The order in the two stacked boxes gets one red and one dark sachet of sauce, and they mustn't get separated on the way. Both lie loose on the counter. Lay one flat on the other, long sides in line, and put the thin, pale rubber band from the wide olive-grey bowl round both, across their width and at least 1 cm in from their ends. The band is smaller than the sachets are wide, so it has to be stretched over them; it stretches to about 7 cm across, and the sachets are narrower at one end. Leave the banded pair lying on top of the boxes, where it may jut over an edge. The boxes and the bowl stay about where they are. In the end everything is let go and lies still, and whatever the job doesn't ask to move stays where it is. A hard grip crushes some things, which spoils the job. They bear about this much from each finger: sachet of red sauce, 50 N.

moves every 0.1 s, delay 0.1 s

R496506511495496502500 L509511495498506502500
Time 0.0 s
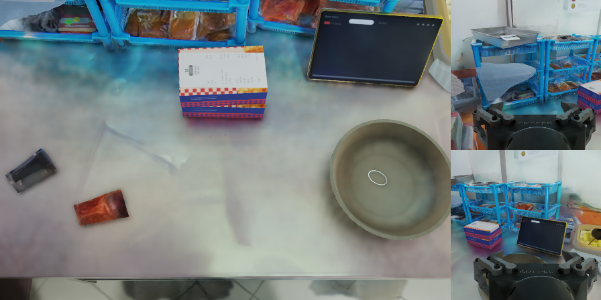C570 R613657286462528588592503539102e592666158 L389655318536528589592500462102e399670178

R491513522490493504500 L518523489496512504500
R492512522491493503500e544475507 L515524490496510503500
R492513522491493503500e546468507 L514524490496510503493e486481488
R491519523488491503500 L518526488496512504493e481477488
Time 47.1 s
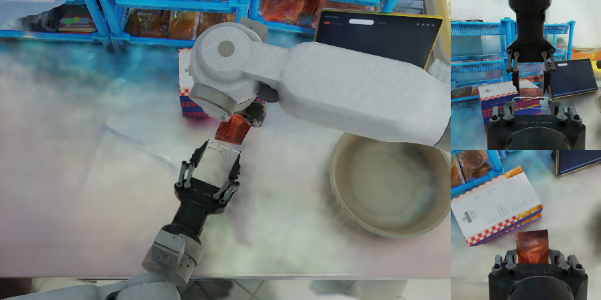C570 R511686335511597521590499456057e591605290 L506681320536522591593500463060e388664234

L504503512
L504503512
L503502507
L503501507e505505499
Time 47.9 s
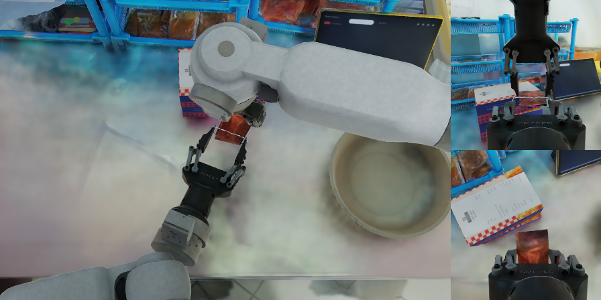C570 R511686335511597521590499456057e591605290 L509683327536522591593501463060e392667236

L503501505
L503501507
L503501506
L502501503
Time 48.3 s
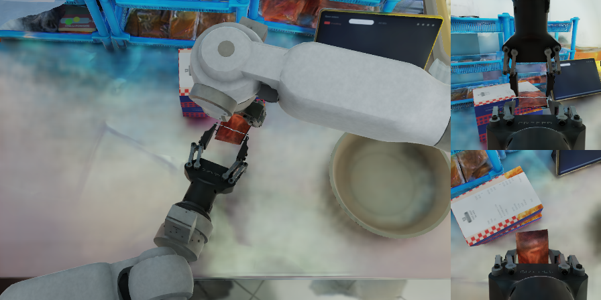C570 R511686335511597521590499456057e591605290 L510683329536522591593500463060e393667237

hold
hold
hold
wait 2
L500500500500501507500
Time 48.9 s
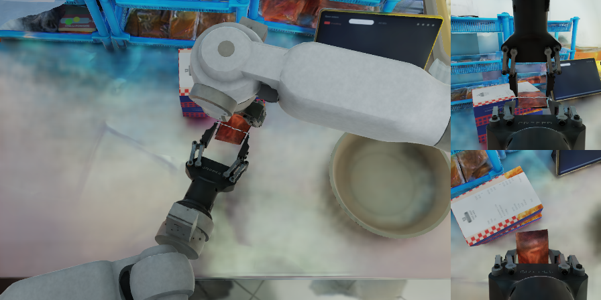C570 R511686335511597521590499456057e591605290 L510683329536522591593500463060e393667238

L500500500501503515500
L501497499501505518500
L501497498501505518500
L502497498501505518500
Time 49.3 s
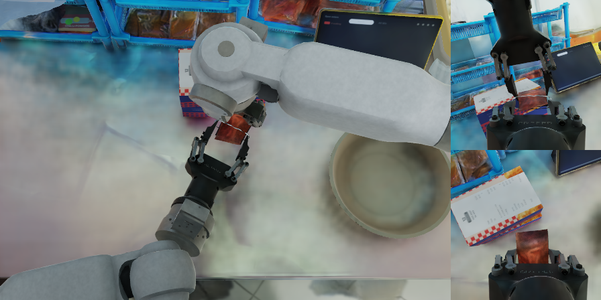C570 R512686335511597521590499456057e591605290 L510683329535529589588524458060e394665242

L503496499500506517500
L505495498499505513491
L506494498498503509491
L507494497496500502486e506491521
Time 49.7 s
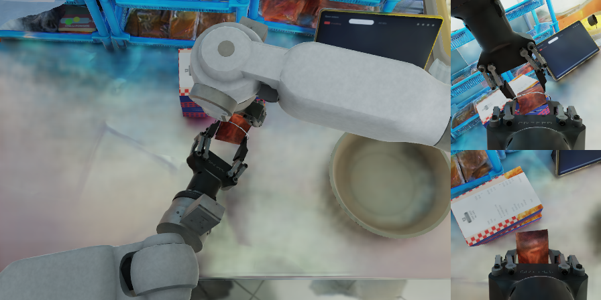C570 R512686335512597521590499456057e591605290 L511683329534537586578541452053e395663248

L507494498494498496491e504490521
L507492499495496490491
L505491499495494484495
L503493499494493483494e500502498
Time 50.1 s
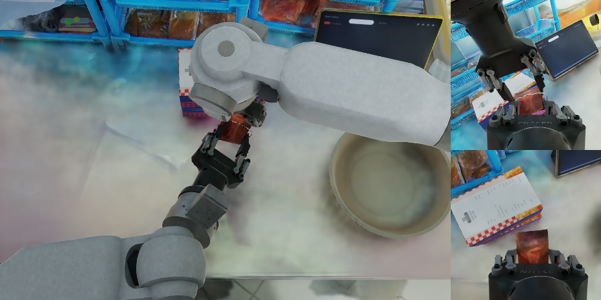C570 R512686335512597521590499456057e591605290 L512682329533541585585526454041e397662252

L502495499494493483500e500500500
L501494500495493484493
L499496499495492484495
L497496500497495490481
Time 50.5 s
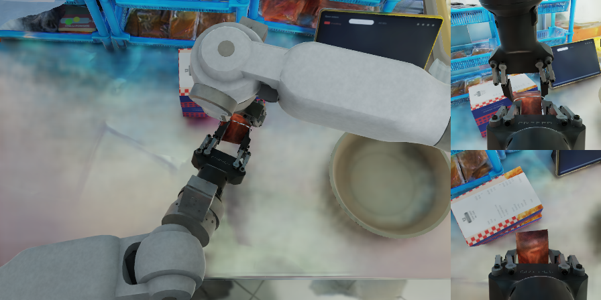C570 R512686335512597521590499456057e591605290 L512680329533541585593501463034e397663250

L495498501499499497484
L495498502500500500489
L496499501501501501487
L496499501502501502489
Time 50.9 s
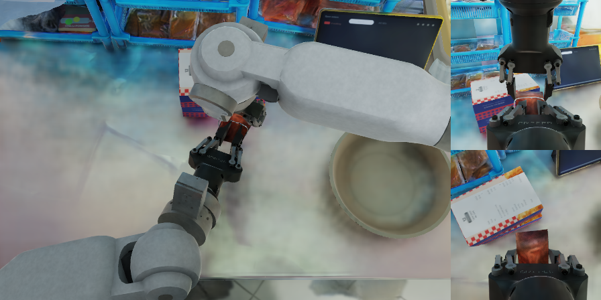C570 R511686335511597521590499456057e591605290 L511680329534541584593498463016e396663249

L496499499501501502493
L498499497e496493504
L498498494e495493504
L498498493
